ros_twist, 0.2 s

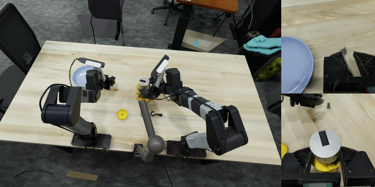R 295 0 130, 38 76 -52, 89 -45 0, 56. L 384 219 67, 84 -18 -50, -20 -98 1, 24. Camera -170 -8 846, 50 3 -87, 9 -100 2

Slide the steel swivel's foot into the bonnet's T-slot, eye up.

right_twist: {linear: {x: 0.000, y: 0.000, z: 0.000}, angular: {x: 0.00, y: 0.00, z: 0.00}}
right_gripper: {position: 0.015}
left_twist: {linear: {x: 0.004, y: -0.001, z: 0.001}, angular: {x: 0.00, y: 0.00, z: 0.00}}
left_gripper: {position: 0.023}
